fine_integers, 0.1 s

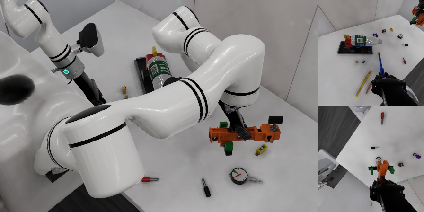R 404 -228 189, 27 -45 -85, 66 73 -18, 19. L 267 141 103, 28 -30 -91, -55 -83 11, 15. Camera -194 -531 1012, 47 46 -75, 70 -71 0
40408,-22760,18869,8972,25153,-4869,1896,26651,14059,10300,27592,-8037,5302,1476

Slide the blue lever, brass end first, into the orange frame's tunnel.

39878,-20321,16558,10717,24449,-4506,0,25053,12769,8007,25346,-10562,6715,0
